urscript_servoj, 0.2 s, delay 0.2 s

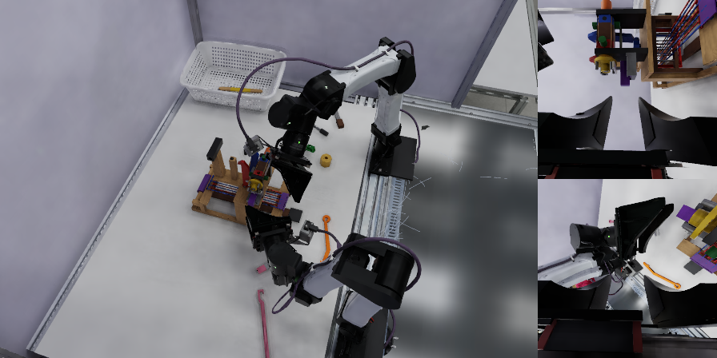R joints 50 102 101 -48 -21 41, 223 95 253, 12 72 -69, 34 -68 -65, 57. L joints -11 85 14 66 48 94, 320 137 166, 52 -86 -3, -1 3 -100, 46. Camera 126 621 1074, 16 -55 -82, -96 -28 -1
servoj([0.8795, 1.7718, 1.7641, -0.8402, -0.3620, 0.7151]) # right
rq_move(80) # right
servoj([-0.1909, 1.4799, 0.2493, 1.1545, 0.8329, 1.6433]) # left
rq_move(117) # left

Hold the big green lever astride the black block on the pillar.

servoj([0.8334, 1.5924, 1.6016, -0.9284, -0.2298, 0.7981]) # right
rq_move(127) # right
servoj([-0.0188, 1.4043, 0.3987, 0.8293, 1.0656, 1.5859]) # left
rq_move(74) # left
